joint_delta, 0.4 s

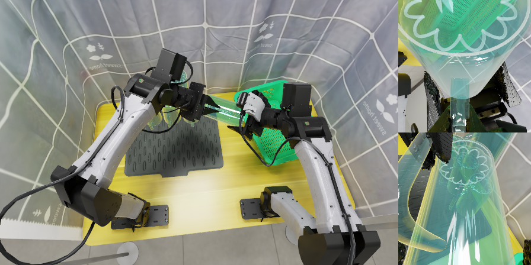R joints -1 56 55 -45 -46 -56, 256 -113 268, 51 70 -50, 86 -42 28, 94. L joints -29 84 86 -54 44 -95, 252 -46 309, 3 -82 -57, 74 -36 56, 10. Camera -93 28 839, 45 -3 -89, -7 -100 0

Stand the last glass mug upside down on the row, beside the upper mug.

R442502542379441408501 L511501494494515519490
